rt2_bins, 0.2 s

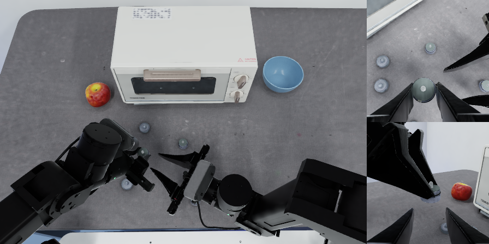R 215 76 137, 50 87 -1, 87 -50 1, 36. L 231 117 156, 49 -44 -75, -67 -74 -1, 26. Camera 5 23 779, 44 0 -90, -2 -100 -1

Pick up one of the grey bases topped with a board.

0 128 129 128 128 128 128 152 128 128 128 128 128 128 203
